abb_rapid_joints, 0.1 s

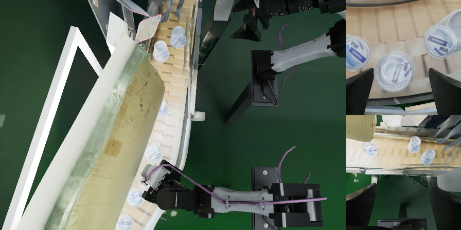R joints 1 51 94 -76 3 2, 179 -230 371, 84 -4 -54, -5 -100 0, 75. L joints 2 89 40 7 23 18, 378 182 54, 71 -36 -61, -45 -89 1, 80. Camera 320 206 1098, 1 -23 -97, -100 -5 0
T_ROB_R: MoveAbsJ [1.0,51.0,94.1,-75.5,3.2,1.9], vmax, fine, tool0;
T_ROB_R: g_MoveTo 75.4;
T_ROB_L: MoveAbsJ [1.8,89.0,40.3,7.3,22.7,17.9], vmax, fine, tool0;
T_ROB_L: g_MoveTo 79.5;

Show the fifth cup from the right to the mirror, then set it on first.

T_ROB_R: g_MoveTo 76.1;
T_ROB_L: MoveAbsJ [1.9,90.8,40.5,10.0,20.7,16.5], vmax, fine, tool0;
T_ROB_L: g_MoveTo 79.4;
